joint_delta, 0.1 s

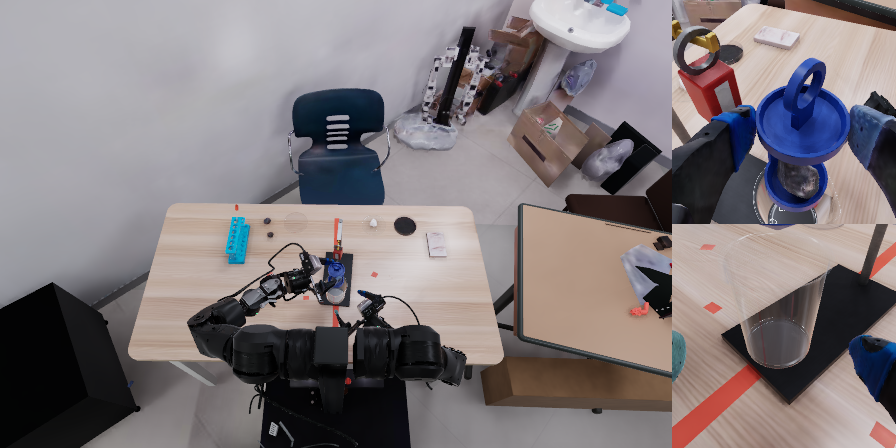R joints 7 35 -67 69 32 -6 36, 252 -38 81, 73 65 -21, 66 -75 -1, 93. L joints -32 -47 67 91 -42 -21 -10, 300 0 211, 38 -90 -23, -92 -39 0, 50. Camera -184 9 1245, 53 -1 -85, 0 -100 1

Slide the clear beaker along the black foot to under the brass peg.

R528453501449498509488501 L500500500500500500500484
